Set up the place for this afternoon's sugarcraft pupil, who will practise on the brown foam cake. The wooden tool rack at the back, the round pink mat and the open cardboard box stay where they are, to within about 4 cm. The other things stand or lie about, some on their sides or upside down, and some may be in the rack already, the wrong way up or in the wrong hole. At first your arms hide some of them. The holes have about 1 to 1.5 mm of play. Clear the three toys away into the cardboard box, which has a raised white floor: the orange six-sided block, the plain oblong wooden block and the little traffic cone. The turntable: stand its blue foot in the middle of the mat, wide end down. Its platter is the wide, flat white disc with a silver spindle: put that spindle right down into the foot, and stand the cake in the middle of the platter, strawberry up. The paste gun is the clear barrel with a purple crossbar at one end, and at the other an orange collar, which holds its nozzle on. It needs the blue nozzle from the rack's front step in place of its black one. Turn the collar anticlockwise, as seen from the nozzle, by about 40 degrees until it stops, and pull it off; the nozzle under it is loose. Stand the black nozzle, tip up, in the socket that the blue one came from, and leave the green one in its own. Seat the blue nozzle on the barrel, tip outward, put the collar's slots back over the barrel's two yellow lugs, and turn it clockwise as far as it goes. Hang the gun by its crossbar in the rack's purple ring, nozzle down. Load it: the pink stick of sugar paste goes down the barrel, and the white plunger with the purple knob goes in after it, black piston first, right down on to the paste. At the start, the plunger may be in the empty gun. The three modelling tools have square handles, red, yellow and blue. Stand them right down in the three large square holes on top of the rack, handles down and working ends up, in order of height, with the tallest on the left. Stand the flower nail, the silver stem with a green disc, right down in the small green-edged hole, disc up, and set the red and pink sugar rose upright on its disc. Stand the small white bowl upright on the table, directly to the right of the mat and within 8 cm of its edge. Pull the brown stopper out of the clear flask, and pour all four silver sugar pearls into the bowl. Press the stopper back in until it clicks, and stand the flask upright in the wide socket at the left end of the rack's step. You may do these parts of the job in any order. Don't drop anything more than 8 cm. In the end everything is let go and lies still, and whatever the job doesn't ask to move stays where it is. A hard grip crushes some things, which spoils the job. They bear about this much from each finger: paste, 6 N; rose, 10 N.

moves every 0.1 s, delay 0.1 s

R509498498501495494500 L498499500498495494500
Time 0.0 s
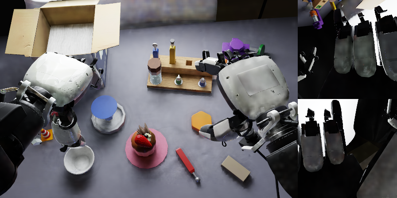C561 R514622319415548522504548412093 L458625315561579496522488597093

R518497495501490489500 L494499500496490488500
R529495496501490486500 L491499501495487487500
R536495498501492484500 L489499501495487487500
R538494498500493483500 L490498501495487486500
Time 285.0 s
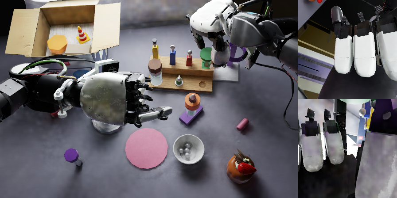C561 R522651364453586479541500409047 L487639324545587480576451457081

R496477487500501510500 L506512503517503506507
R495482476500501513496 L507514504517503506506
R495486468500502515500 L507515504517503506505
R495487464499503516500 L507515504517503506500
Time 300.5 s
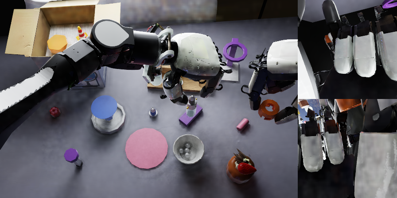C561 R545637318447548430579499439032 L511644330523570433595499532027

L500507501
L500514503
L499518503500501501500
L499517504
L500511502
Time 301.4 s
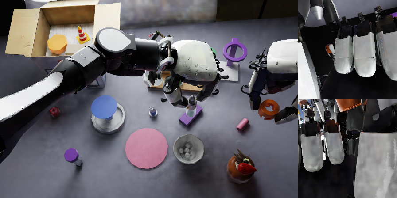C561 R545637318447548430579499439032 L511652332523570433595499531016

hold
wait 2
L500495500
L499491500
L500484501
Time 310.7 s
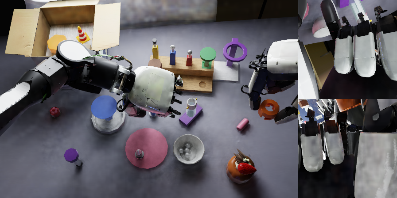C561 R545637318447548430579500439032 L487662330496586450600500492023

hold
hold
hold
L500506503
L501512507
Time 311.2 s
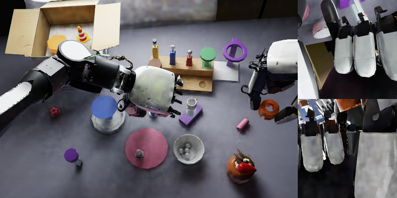C561 R545637318447548430579500439032 L487663331495587450600501492023

L501515508500501499500
L501515509
L500509506
L500506503
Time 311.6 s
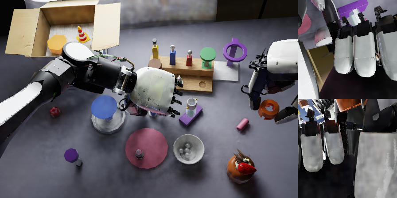C561 R545637318447548430579500439032 L487668333495587451600500490023

L501503502
L501502501500500500481
L500501501500500500481
L500500500500500500489
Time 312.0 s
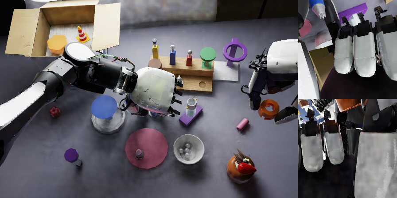C561 R545637318447548430579500439032 L487669334495587451600500490016

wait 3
L499496501
L498493501
L500486501
L500481501
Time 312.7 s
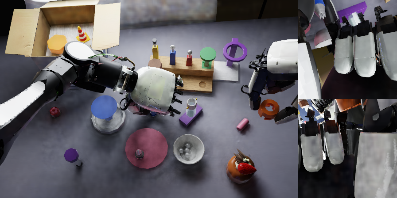C561 R545637318447548430579500439032 L488668334495587450600500490012

L500486501
L500494500
hold
hold
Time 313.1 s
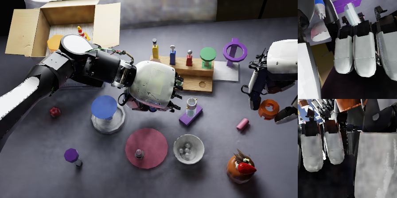C561 R545637318447548430579500439032 L488664334495587451599500490012

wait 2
L504486486498499500500
L509473471496498500500
L521462470496500499500
L531460476497500499500
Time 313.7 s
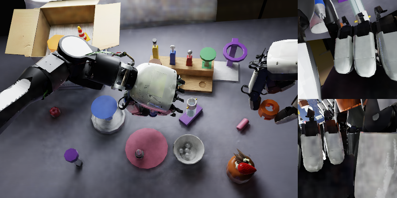C561 R545637318447548430579500439032 L489658328495584446600501493012

L539463491498500499500
L543465499497500499500
L536481511497499499500
L526495518498499499500
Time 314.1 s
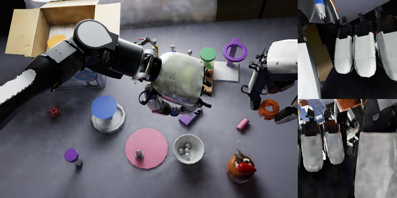C561 R545637318447548430579500439032 L502644323497581441600500494012

L515505518497499501500
L511504515497499501500
L510502512
L506501507
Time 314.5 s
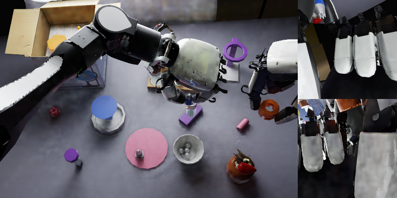C561 R545637318447548430579500439032 L509645329497579439600500496012

L504503503
L502506503499499500500
L501507504
L501508503
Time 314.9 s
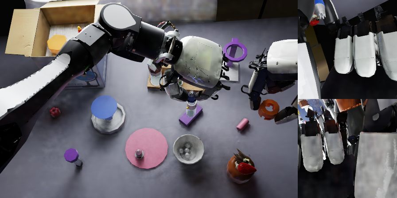C561 R545637318447548430579500439032 L510646331498578438600501497012

L502507503
L502506502
L501503501
hold
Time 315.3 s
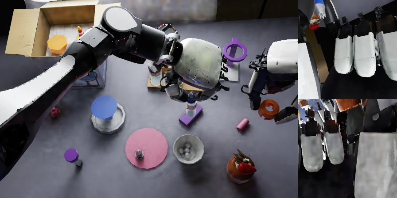C561 R545637318447548430579500439032 L510649332498578438600501497012

hold
hold
L502502500
L503504500
L503506499
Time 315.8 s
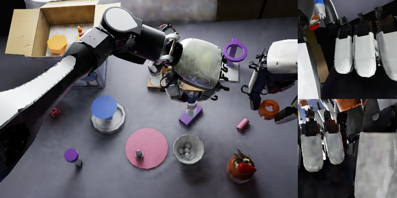C561 R545637318447548430579500439032 L510649332498578438600501497012

L502505499
L501503502
L501502504
L501501504
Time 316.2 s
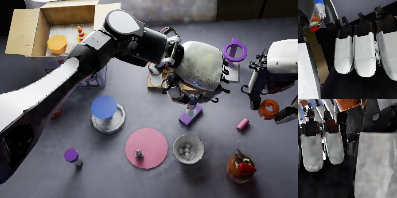C561 R545637318447548430579500439032 L511651332498578438600501497012

L501501503
L500502501505500499500
L498502500511499498500
L497502496512500498500
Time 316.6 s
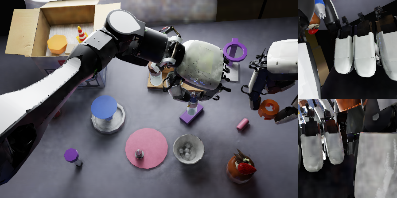C561 R545637318447548430579500439032 L511652334498581442600499497012

L497502494510500498500
L499502495505500499500
L500501496
L499501498
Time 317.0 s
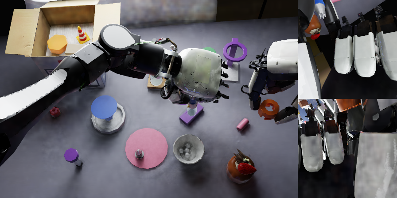C561 R545637318447548430579500439032 L511652333501587451600497497012

hold
hold
hold
hold
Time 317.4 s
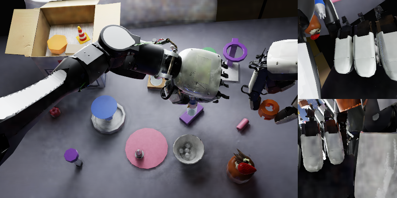C561 R545637318447548430579500439032 L511652333501587451600497497012

L500501500500500500520
L500501500500500500520
L500501500500500500513
L500499500500500500509
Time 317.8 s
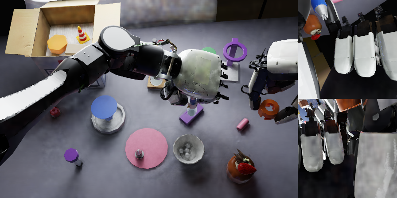C561 R545637318447548430579500439031 L511652332501587451600497497019

L500499500500500500507
L501499501500500500505
L501499501500500499505
hold
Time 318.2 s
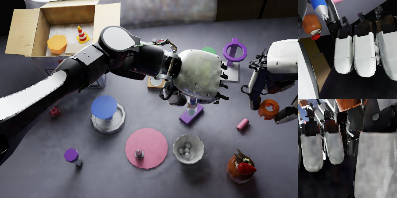C561 R545637318447548430579500439031 L511652332501587451600497497022

L499489500
L500478501
L500470502506503499500
L499469501511506498500
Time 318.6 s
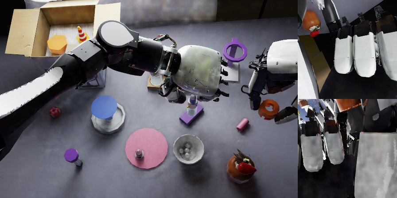C561 R545637318447548430579500439031 L510648333501588452600497497023

L496476497514509498510
L494482496515511497510
L492489494515511497519
L490493493515511497517
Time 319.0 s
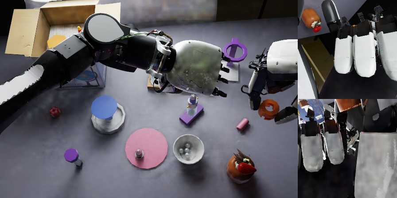C561 R545637318447548430579500439031 L509639333499596471598495483028

L488498493514510497524
L486502492514510498520
L485507493514510498526
L485509493514510498521
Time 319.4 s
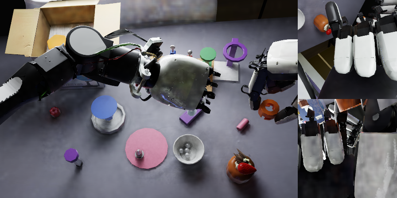C561 R545637318447548430579500439031 L505638332501600494594497467048

R486502506500501500500 L487511494511508498526
R472504512500502500500 L489511495509507498521
R462505515500502500500 L490511497509507498515
R471503509 L494507497505504499510
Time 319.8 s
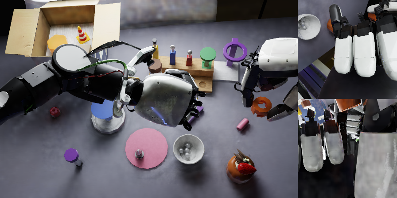C561 R540638320445548431578499437031 L500642331504599512590501455068

R472503510500501501500 L494508498505503499518
R470504513500503500500 L494509499508505498516
R464505517501503499500 L491514499508506499512
R473503511 L493510499505504499508
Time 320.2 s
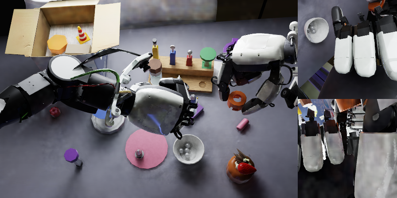C561 R529639325443547432576498435031 L498645330508597522586505449081

R472503510500501501500 L495509501505503499507
R470504513500502500500 L496511502508505498506
R468505515501503500500 L494514502508505499505
R472503510 L495512501505503499505
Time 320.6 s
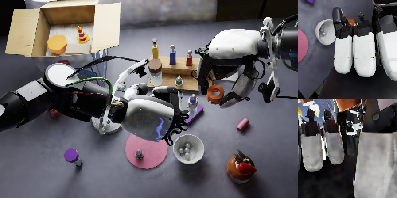C561 R519641330442548434574498433031 L495649331512594532582509444085

R480506507 L498513502507505498500
R485509507 L498516504509507498500
R487509506500501499500 L496518505508506499500
R492510503 L498515505507504499500
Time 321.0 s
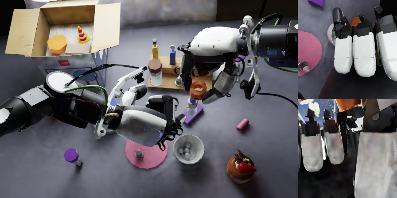C561 R512643333441548435574499433031 L494654332517589542578514438087

R496509501 L500511505505503499500
R500509500 L501509504504503499500
R501507500 L501507504505503499500
R501506500 L501508504505503499500
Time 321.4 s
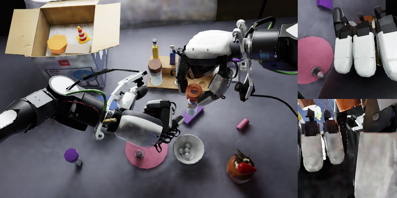C561 R510646333441548435574499433031 L494657333521585549574518436087

R500507501 L501508504504503499500
R500506501 L501506503
R500504501 L500503502
hold
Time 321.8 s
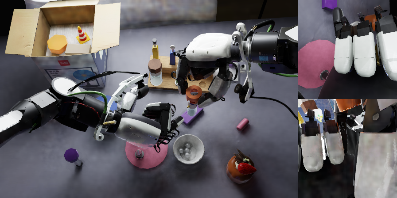C561 R510647333441548435574499432031 L494660334523582552572521434087

hold
hold
hold
R500504500500500502500
R500507500501500503500
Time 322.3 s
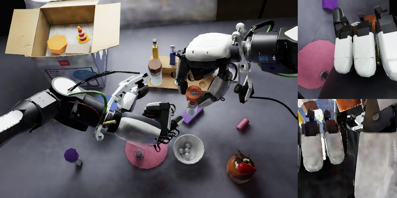C561 R510648334441548435573499432031 L494660335524582552572521434087

R501511499
R501511498
R500509499
R499508499
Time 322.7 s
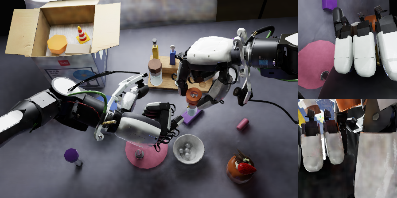C561 R510651334440548436573501432031 L494660335524582552572521434087

R500508500
R500508500
R500508500
R500508500
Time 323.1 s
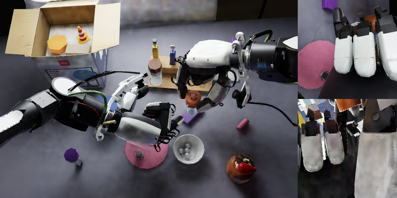C561 R510654333440547436573501432031 L494660335524582552572521434087

R500508500
R500509499
R500506499
R500503499
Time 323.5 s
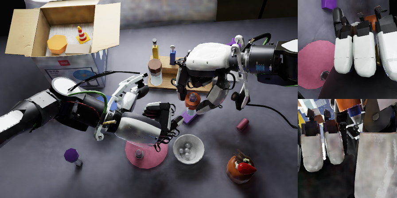C561 R510656333440547436573502432031 L494660335524582552572521434087

hold
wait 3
L504503504
L507505508
L507504506
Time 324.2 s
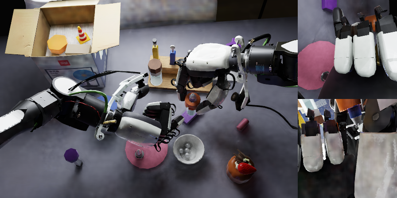C561 R510656333439547436573502432031 L495661335524582551572520434087

L505504505
L504505504
L502505504
L502505502
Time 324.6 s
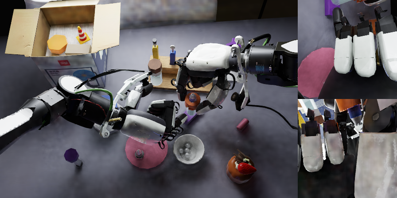C561 R510656333439547436573502432031 L497662337524582552572520434087

L501506500
R500501501499505500500 L501505500
R499501501499509500500 L501504500
R501501500500513500500 L501504499
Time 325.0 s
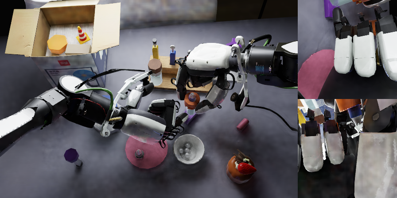C561 R510656334436546438570502429031 L497663338525582552573519434087

R502501499500516499500 L500504498
R503502497499517498500 L500504498
R503502497500516498500 L500504499
R503502497499516498500 L500504499
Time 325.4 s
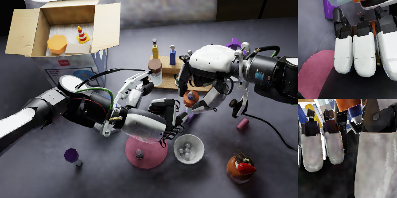C561 R509656335424546453554503416031 L497663338525582552573519434087

R504503496499517498500 L500504498
R504502496499517498500 L500504498
R503502494498515498500 L500504498
R503502494498515498500 L500504498
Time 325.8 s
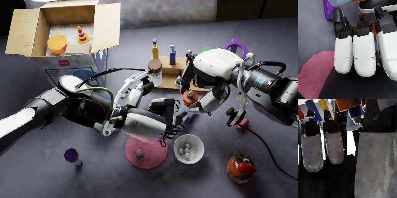C561 R509656336415546474531503405031 L497662338525582552573520434087

R502501495499515499500 L500503498
R501501495500514499500 L500503498
R500501496500515500500 L499503498
R499500497500516500500 L499503498
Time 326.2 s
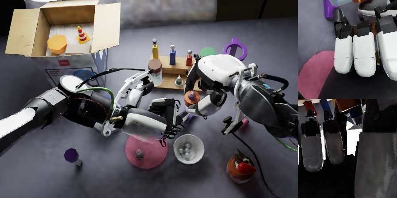C561 R510656335412547493509502400031 L497663338525582552573520435087

R499500498500516500500 L500503498
R498500498500509500500 L500503498
R498500498500503501500 L500502498
R498500499 L500502498
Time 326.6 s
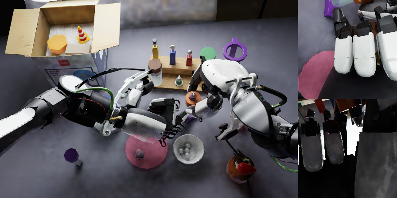C561 R510656335413548507493502400031 L497663338525582552573520435087

L500502498
L500502498
L500502498
L500502498
L500502498
L500502498
L500502498
L500502498
L500502498
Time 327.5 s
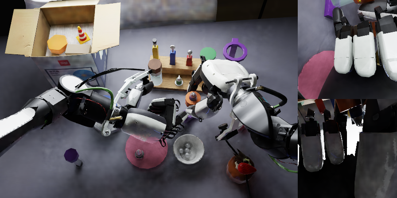C561 R510656335412548508492502400031 L497663338525582552573520435087

L500502498
L499495500
L498488501500500500500
L494481495
L489475490
L493477492
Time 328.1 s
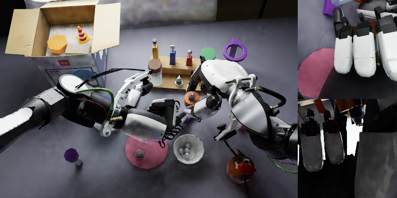C561 R509656335412547508492502400031 L496662336522583551572522434087

R502500501 L497479503502499496500
R502500501 L499482509502498496500
R502500501 L501482508501498495500
R502500500 L501482508501498495500
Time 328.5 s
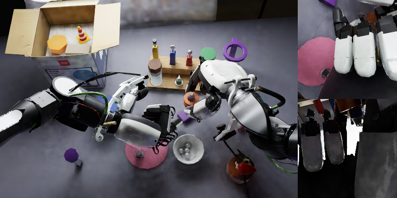C561 R509656335412547508492502400031 L494661334521584551571523433087

L501483508502498495500
L500488506502499497500
R502500501 L499493503
L500496502
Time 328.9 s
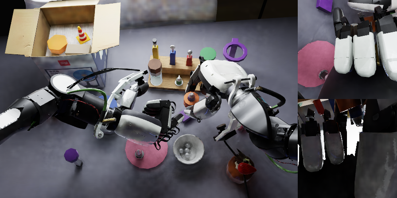C561 R509656335412547508492502400031 L494658335523582552572521434087

L501498501
hold
hold
hold
R501500500500500500522
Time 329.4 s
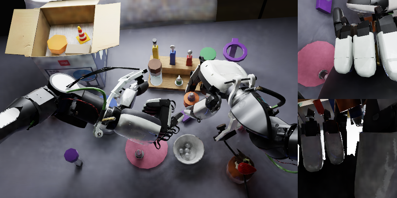C561 R509656335412547508492502400031 L494657335523582552572521434087

R501500500500500500522
R501500501500500500515
R499497502501501500509
R499497502501501500506
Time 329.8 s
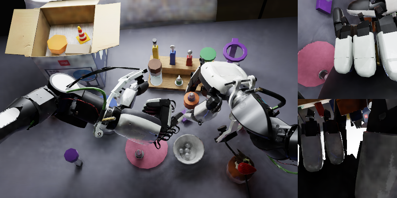C561 R510657334413548507493501400042 L494657335523582552572521434087

R498498501500500501505
R498498501500500501505
R499498501
R499493500
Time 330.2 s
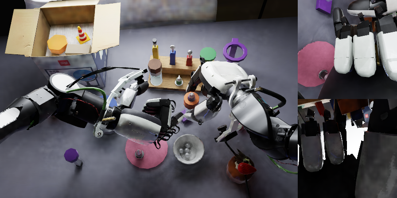C561 R510657334412548507492501400043 L494657335523582552572521434087

R500487500
R500480500
R501476500
R501483500
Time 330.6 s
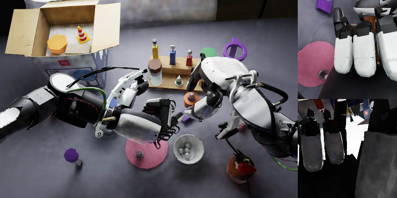C561 R510652335413548507492501400044 L494657335523582552572521434087

R501492501
hold
hold
hold
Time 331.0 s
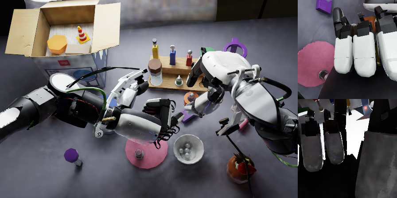C561 R510649335412547508492502400044 L494657335523582552572521434087

hold
R507487500500495499500
R514473501500490498500
R517467504501490498500
R527474506502491498500 L497495496495497501496
R535484506501489498500 L494491492490494502500
